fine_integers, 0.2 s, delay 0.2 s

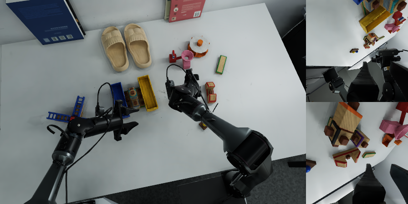R 407 -230 127, 47 -54 -70, 84 5 53, 40. L 301 42 180, 18 -78 -60, 80 -24 55, 47. Camera 118 13 930, 29 -6 -96, -19 -98 0
40682,-22958,12742,17556,15517,-43,4008,30058,4214,18026,19353,11093,-3221,4677

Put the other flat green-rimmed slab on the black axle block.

43062,-24759,11835,21115,12706,1155,4092,30057,4213,18026,19351,11093,-3229,4734
